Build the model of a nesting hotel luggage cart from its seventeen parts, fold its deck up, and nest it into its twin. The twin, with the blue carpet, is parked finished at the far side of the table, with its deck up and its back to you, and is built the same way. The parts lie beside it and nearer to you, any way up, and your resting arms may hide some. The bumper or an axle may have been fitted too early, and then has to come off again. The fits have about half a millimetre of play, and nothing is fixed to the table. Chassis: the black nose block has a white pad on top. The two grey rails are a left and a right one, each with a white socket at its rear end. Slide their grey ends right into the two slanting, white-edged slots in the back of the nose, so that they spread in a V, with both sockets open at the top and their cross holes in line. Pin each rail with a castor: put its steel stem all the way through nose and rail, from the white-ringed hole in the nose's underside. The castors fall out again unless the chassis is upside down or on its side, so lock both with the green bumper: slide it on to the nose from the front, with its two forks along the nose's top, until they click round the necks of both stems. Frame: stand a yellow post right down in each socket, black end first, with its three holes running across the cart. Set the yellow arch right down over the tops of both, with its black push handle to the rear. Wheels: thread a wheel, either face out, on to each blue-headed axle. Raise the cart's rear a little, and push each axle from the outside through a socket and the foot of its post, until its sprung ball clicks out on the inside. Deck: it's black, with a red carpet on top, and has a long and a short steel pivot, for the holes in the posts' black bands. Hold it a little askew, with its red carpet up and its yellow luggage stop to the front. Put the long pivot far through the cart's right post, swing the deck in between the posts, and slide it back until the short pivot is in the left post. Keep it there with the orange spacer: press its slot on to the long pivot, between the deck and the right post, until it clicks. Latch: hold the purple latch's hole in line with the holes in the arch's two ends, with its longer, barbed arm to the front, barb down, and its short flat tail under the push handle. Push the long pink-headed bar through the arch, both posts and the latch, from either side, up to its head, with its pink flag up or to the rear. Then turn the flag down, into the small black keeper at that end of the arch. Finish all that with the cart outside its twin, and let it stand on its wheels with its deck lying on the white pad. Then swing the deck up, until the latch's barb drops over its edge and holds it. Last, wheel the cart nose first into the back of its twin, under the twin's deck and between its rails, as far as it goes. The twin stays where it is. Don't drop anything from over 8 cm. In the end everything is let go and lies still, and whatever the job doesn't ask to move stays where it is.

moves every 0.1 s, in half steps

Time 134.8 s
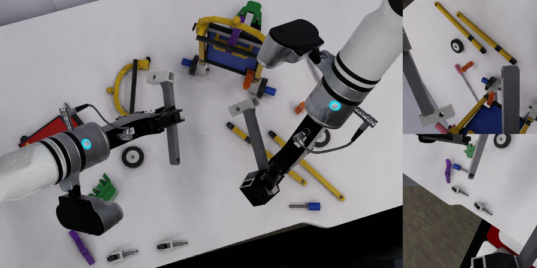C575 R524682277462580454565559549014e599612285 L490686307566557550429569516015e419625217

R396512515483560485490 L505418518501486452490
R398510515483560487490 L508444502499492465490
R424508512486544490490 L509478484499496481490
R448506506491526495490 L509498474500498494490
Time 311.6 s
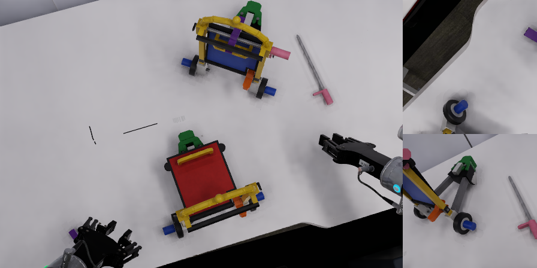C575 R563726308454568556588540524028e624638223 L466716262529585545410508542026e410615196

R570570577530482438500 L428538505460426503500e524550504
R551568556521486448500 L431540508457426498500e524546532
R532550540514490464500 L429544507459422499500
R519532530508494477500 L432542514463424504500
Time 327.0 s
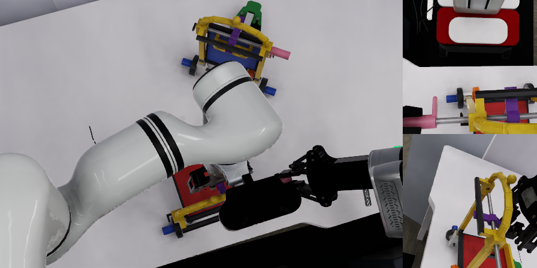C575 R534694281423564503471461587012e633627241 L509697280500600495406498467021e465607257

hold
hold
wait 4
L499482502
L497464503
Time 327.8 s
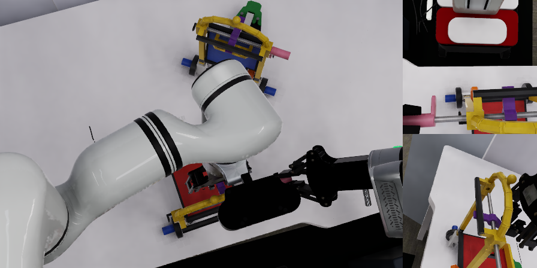C575 R534694281423564503471461587013e633627241 L509695280500600495406498467021e463606257

L475458501499494496500
L451464499500490492500
L413484492502474484500
L393498483504462476500
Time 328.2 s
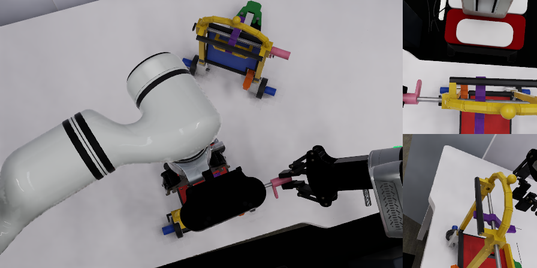C575 R534694280423564503471461587013e633627241 L497690279509599496411507456021e447605252

L395516473505446468500
L420526467509436461500e342530367
L438532462506434456500e369532343
L442534461503436453500
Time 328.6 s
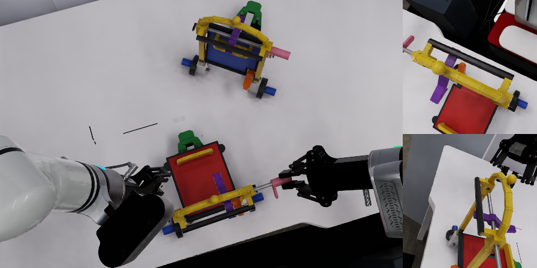C575 R534694280423564503471461587013e633627241 L482695273536593510442531424021e418612226

L446534462497436449500
L447534460492438448500
L458534464483436448500
L472536465476436446500
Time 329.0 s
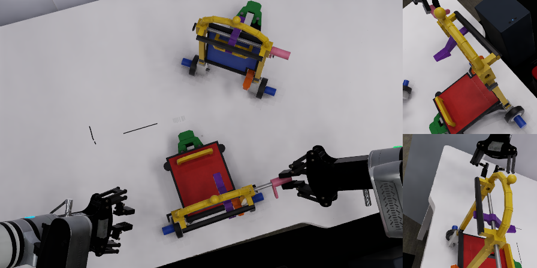C575 R534694280423564503471461587013e633627241 L473702265559577525492536407021e412620198

L524530480462440458500
L564526493449446473500
L576514509464468488500e501500548
L561514511476482497500e500494554
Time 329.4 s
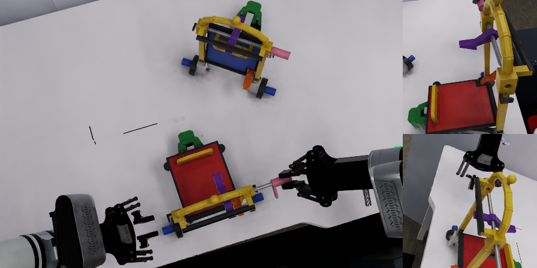C575 R534694280423564503471461587013e633627241 L483707263563574523529505405021e415625198

L544516512485490500500
L538520513494496500500
L531524509
L526524509
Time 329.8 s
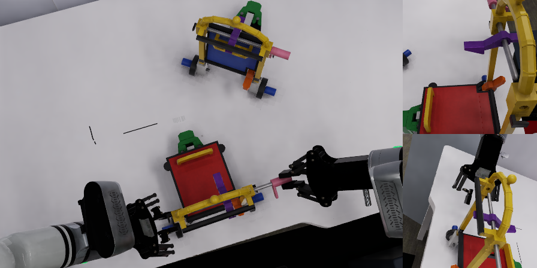C575 R534694280423564503471461587013e633627241 L490712265562575522533500405021e417627204

L513514506
L506504502
hold
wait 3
L509510505
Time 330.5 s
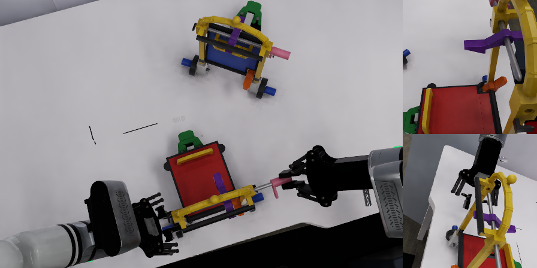C575 R534694280423564503471461587013e633627241 L491713266562575522533500406021e418628205

L517520507
L519522507
L519518507
L511510505
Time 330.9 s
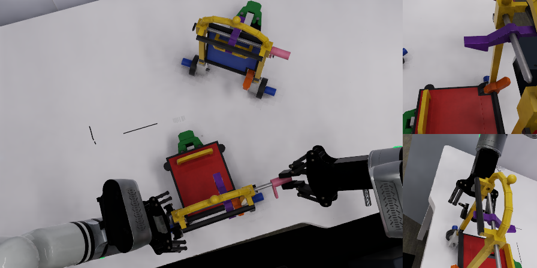C575 R534694280423564503471461587013e633627241 L495717267562575522533500405021e420631207

L504502501
L499500502499500502479
L499500502499500502479
L499498502502500501489
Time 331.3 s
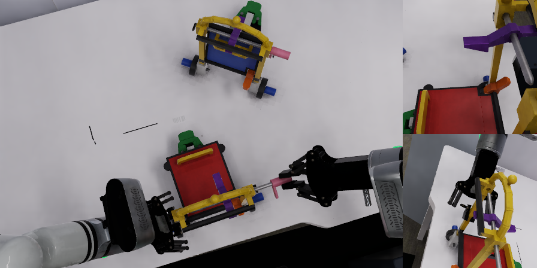C575 R534694280423564503471461587012e633627241 L495717267562575522533500405010e421631207

L500498500500500500491
L500500500500500500491
L500500500500500500491
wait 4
R496500499499500498490
R493500496
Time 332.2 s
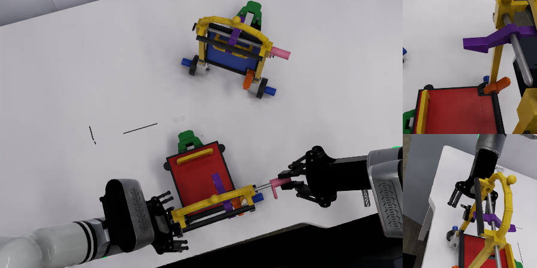C575 R533694280424565503471462588012e632627241 L495717267562575522533500405010e421631207

R492500498499500498490
R494502498
R496502499
R496502499
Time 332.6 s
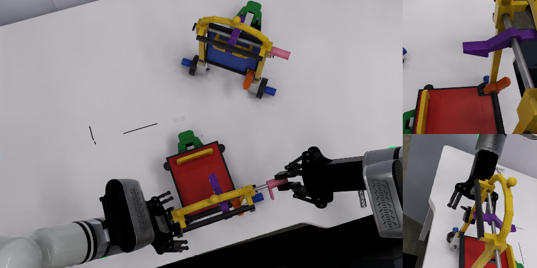C575 R532694280424565503471463588012e632627242 L495717267562575522533500405010e421631207

R496502499
R497500497498500499490
R497500497
R494502498
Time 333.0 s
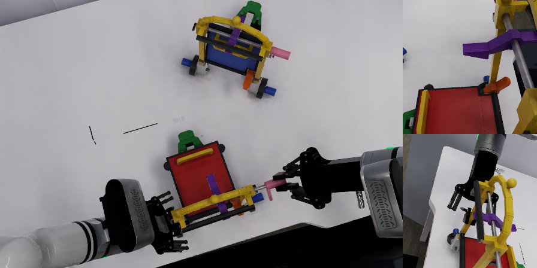C575 R531694280424565502472464589013e632627243 L495717267562575522533500405010e421631207

R496502499
R496500499
R496500499
R494502498
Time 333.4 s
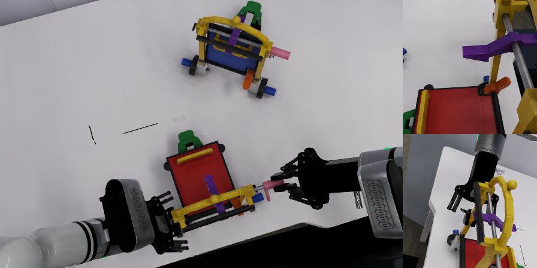C575 R530694279424565502471464589013e632628243 L495717267562575522533500405010e421631207

R494502498
R495500496
R495500496
R497502497
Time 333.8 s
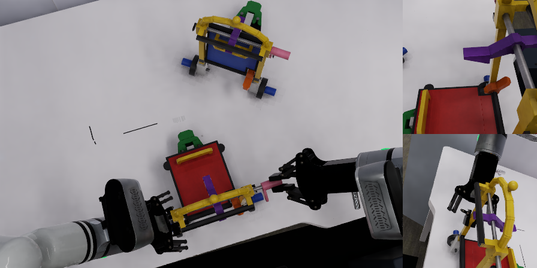C575 R530694279424565502471464589013e631628243 L495717267562576522533501406010e421631207

hold
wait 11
R489500495
R481500493
R479502492
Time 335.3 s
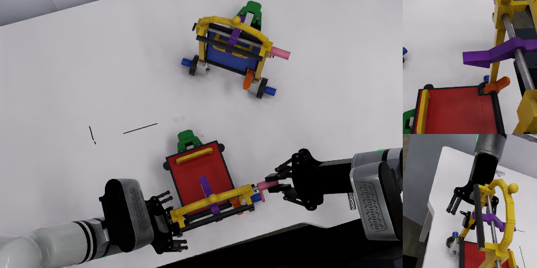C575 R528694279424565503472464589012e631628244 L495717267562576522533501405010e421631207

R485502494498498499490
R489502495
R489502495
R493502494
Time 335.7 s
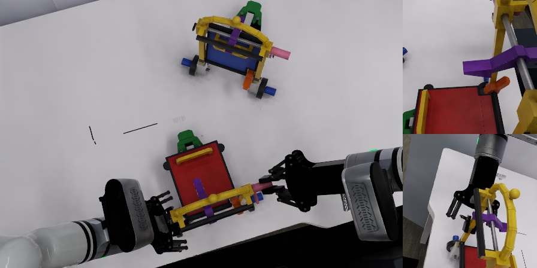C575 R526694278425566502471465589012e630629245 L495717267562576522533501405010e421631207

R499502496
hold
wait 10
R499502498501500498514
R499502498501500498514
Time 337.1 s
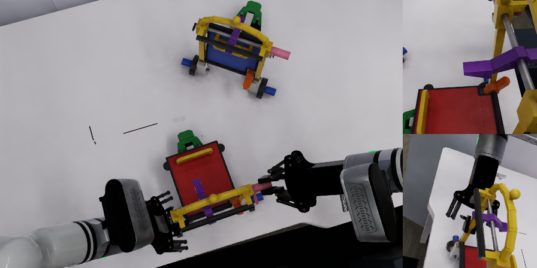C575 R526695278425566502471465589018e630629245 L495717267562575522533500405010e421631207

R501502498500498500511
L495500505
L493500504
L495500505
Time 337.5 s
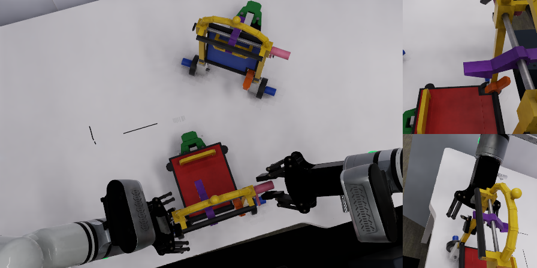C575 R526695278425566501471465589024e630629245 L495717267562575521532500405010e421631207

L495500503
hold
hold
hold
hold
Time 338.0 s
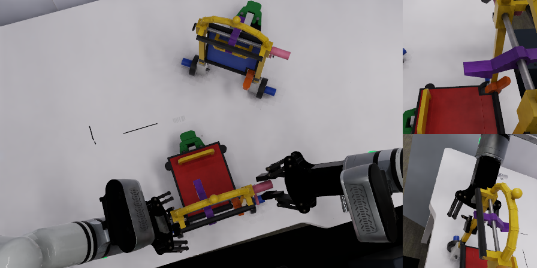C575 R526695278425566501471465589024e630629245 L495717267562575522533500405010e421631207

hold
hold
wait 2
R513488499
R525478501
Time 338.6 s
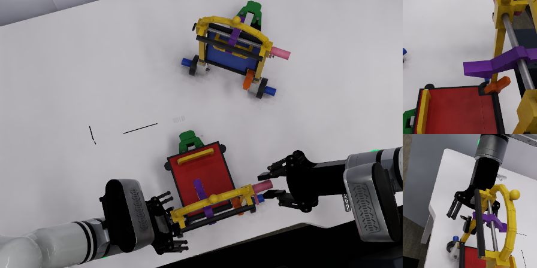C575 R527693278425566501471464589024e631628245 L495717267562575522533500405010e421631207

R537470500498502499500
R542466499494502500500
R531480502475500501500
R517494507458500503500
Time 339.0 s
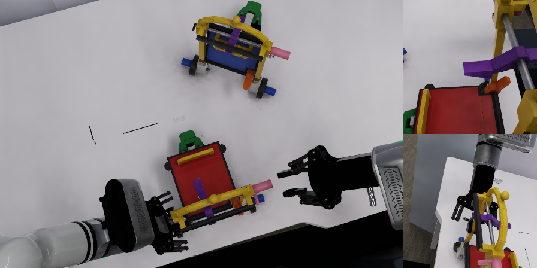C575 R534688278424565494471475593024e632623248 L495717267562575522533500405010e421631207

R502500515441500502500
R494504515431498504500
R487502515432498504500
R487502511437498501500
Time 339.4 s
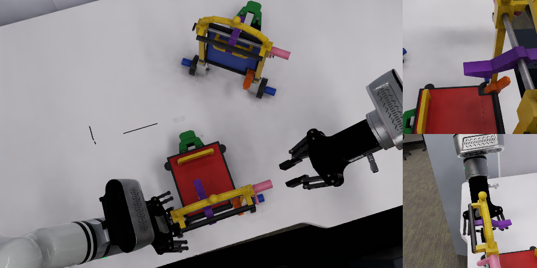C575 R534690281423554466472519594024e619625265 L495717267562575522533500405010e421631207

R484502506450496501500
R481502501463496500500
R475506491479496500500
R473510486490498499500
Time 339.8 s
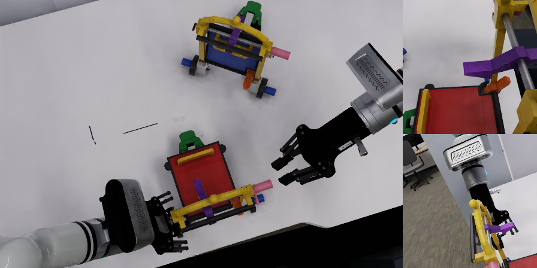C575 R531691281424545453470539587024e602627276 L495717267562575522533500405010e421631207

R482508489
R495504495
hold
hold
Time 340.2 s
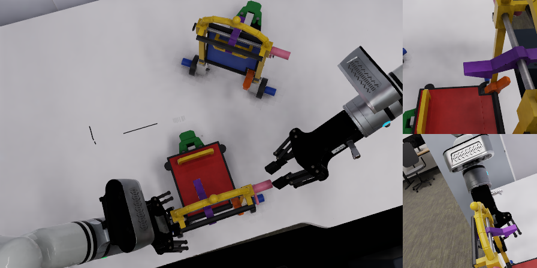C575 R529691280424545453470540586024e600628276 L495717267562575522533500405010e421631207

hold
hold
R492508492
R483512485497500497500
R478512481496500499496
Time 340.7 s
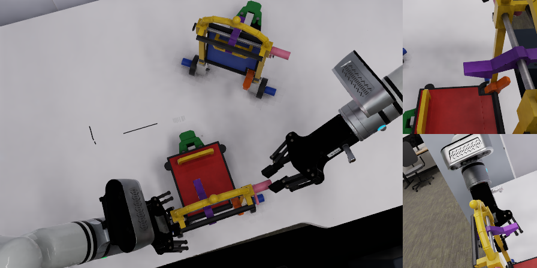C575 R528693279425545452471542586024e600628275 L495717267562575522533500405010e421631207

R480510484
R488506490
R495502496
R498502499500500500479
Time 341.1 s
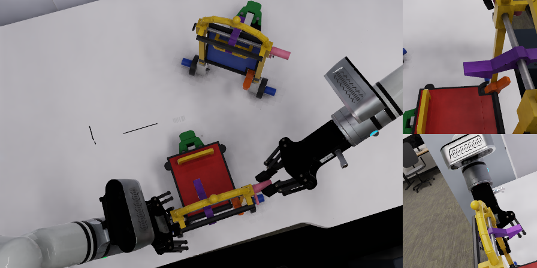C575 R526694277424545452471542586017e600630274 L495717267562575522533500405010e421631207

R500500500500500500479
R501500498500500500489
R501500498500500500489
R500500500500500500489
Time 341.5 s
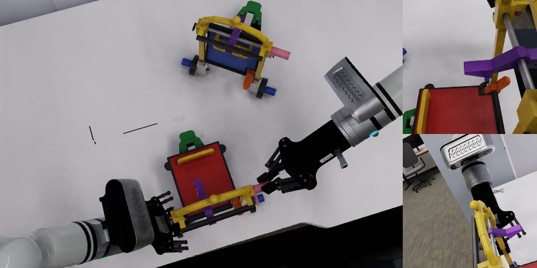C575 R525694277424545452471542586012e601630274 L495717267562575522533500405010e421631207

hold
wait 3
R501500498510500503490
R501502498519500507490
R502502499530500512490
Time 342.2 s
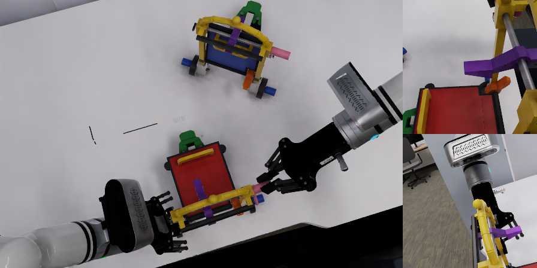C575 R525694278423547457469532589012e606630271 L495717267562576522533501405010e421631207

R502502499537500515490
R502500499542502514490
R503500497542502514490
R503500497543502516490
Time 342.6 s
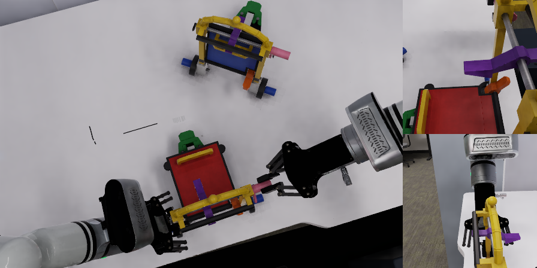C575 R525694278418549471467500594012e617632260 L495717267562576522533500405010e421631207

R503502497543502516490
R503502497542502514490
R501502496540502513490
R501502496541502516490e504528424
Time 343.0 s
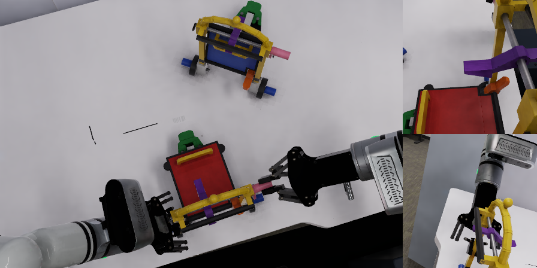C575 R525694278412547487469466589012e622636246 L495717267562575522533500405010e421631207

R501502496541502516490e497530422
R499502496539502515490
R499502496539502515490
R501502496537502515490
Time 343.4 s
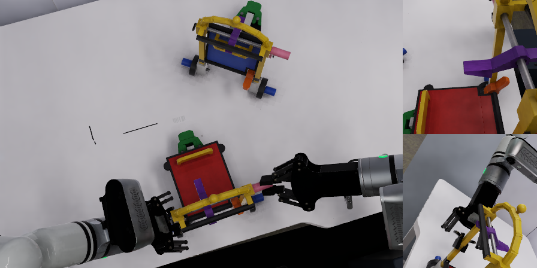C575 R525694278408539501474437573012e621641233 L495717267562575522533500405010e421631207

R501502496534502513490
R499502496522502510490
R499502496515502506490
R501502496507502504490
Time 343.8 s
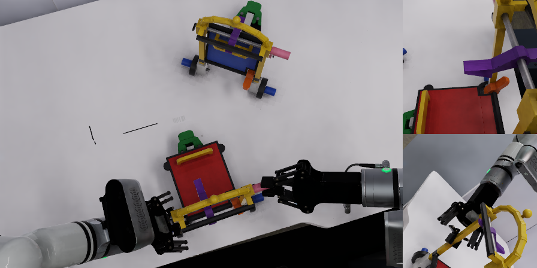C575 R525694278406532508479424562012e618643227 L495717267562575522533500405010e421631207

hold
hold
hold
hold
R500500500500500500514
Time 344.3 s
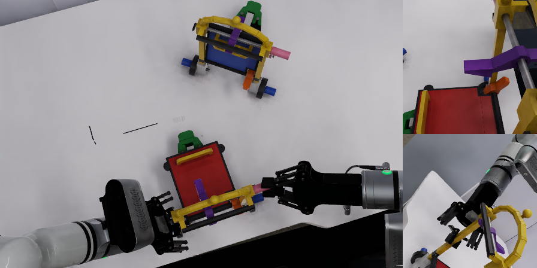C575 R526694278405532508480424562013e617643226 L495717267562575522533500405010e421631207

R500500500500500500511
R500500500500500500508
hold
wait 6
L500500500500500500514
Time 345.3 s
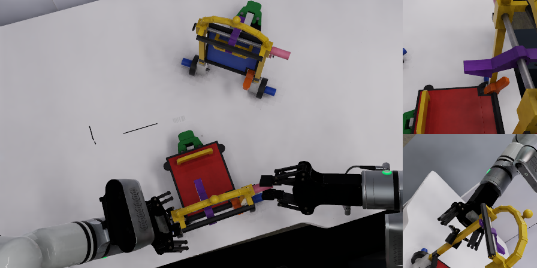C575 R526694277405532508480424562022e617643226 L495717267562575522533500405010e421631207

L500500500500500500512
L500500500500500500510
hold
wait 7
R517494498 L488488497
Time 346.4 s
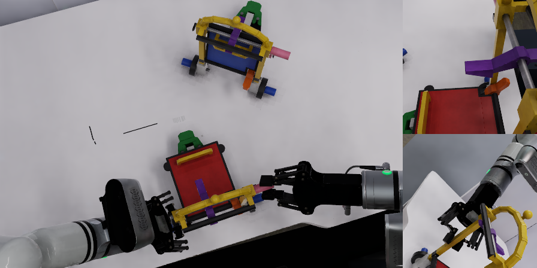C575 R526694277405531508480424562022e618643226 L495717267562575522533500405021e420630207

R536488498 L477474492
R549490497486504498478 L466462488
R548494499474506497478 L461460485
R532508503450514494488 L461454489507500504500
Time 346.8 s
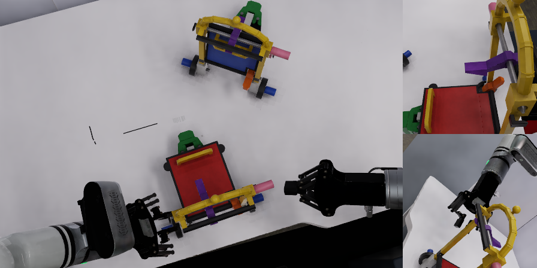C575 R534692277406533507483436574000e622640226 L489709265562575522532502405021e415625202

R517524507428522490500 L464448494516500509500
R508530508420528490500 L465436501534500520500
R509530511416532489500e507492527 L461428506550500530500
R509532511414536487500e505494526 L481424495563510526500e490458395
